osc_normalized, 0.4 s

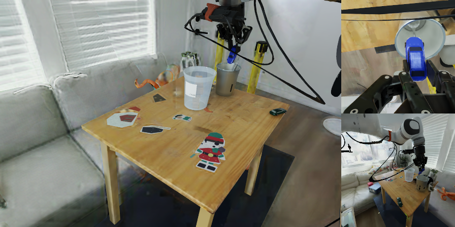R 597 -233 199, -8 -29 -95, 96 -27 0, 32. Camera 323 605 420, 48 -71 -52, -83 -56 0

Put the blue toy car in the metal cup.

[0.005, -0.046, -0.021, 0.000, 0.000, 0.000, 1.00]
